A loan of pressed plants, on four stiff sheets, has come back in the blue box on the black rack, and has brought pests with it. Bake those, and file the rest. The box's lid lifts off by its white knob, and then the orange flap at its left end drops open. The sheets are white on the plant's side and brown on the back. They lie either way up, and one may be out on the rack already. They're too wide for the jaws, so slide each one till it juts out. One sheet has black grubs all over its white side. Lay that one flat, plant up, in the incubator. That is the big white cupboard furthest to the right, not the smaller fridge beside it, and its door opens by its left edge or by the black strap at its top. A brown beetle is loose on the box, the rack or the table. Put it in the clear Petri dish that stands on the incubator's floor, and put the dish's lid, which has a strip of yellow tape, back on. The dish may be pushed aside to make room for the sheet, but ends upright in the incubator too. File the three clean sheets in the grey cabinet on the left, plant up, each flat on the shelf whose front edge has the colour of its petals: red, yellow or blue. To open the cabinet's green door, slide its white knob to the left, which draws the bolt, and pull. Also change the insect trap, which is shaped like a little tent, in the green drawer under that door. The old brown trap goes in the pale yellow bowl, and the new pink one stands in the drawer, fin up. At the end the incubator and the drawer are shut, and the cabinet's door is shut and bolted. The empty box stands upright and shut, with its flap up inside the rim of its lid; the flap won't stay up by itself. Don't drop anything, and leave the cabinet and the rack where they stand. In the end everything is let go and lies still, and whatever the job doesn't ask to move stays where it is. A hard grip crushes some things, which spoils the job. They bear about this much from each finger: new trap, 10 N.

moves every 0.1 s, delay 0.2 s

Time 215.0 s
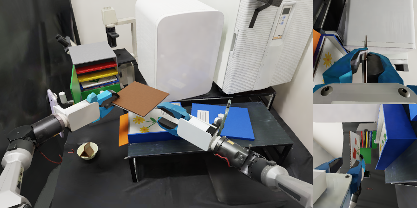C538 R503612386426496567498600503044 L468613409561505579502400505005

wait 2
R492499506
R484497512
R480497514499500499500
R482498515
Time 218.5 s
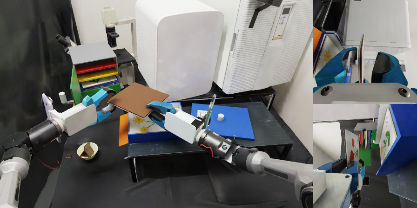C538 R494613393426498567497600500006 L463611402554503584500400504040

R522475485496499500495 L442528482500473502500
R526471485489501506494 L440529485500472502500
R524472487484503512494 L438528485501471502500
R520479496474505525494 L438527484501471502500
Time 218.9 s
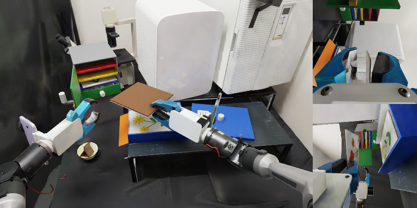C538 R499608390426500567495600494006 L446617395528503596498400503040

R519484504466508535494 L438527483501471502500
R518488509460508542494 L441526483501473502500
R519491510456508546494 L444525483500474502500
R518492511457506546494 L465518489499483503500
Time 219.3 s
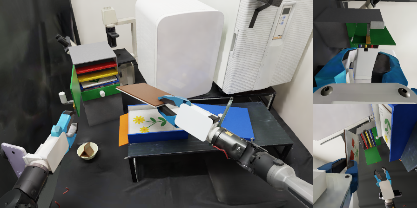C538 R504602389431499572461585465006 L426624390496500600497400500040

R517492511458505545494 L483512494498492503500
R510491511463504542494 L495507497499498503500
R505488512467503539494 L501505499
R492489516468502541494 L503504499499501503500
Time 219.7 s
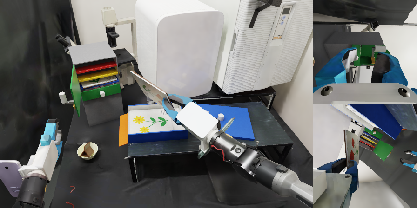C538 R509603392438503578426530440006 L417628388481500598497400500040

R480493522467501544494 L505503500499501503500
R467499530466500547494 L504502500
R461498535466501550494 L502503500
R456494537466501553494 L500503499
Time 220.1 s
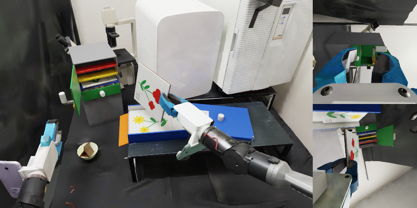C538 R503605399439505579424468443006 L417628388482500598499400500040

R455491537467501554494
R456490535469501552494
R457490533471501549494
R460490525477503540494
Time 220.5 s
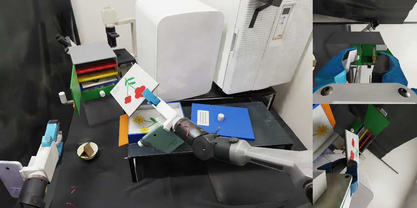C538 R488608411440502580460413473006 L417629387481500598500400500040

R463489519482505532494
R464487508490509519494
R465486502495513511494
R463485496499517503494
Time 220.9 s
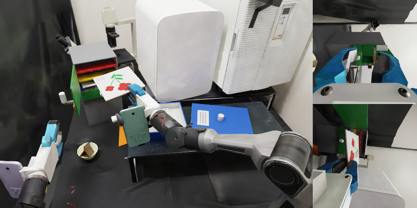C538 R473609418445501584498400499006 L417629387481500598500400500040

R463486493499519499494
R478488495501514497494
R493490498502507496494
R502490501503503497494
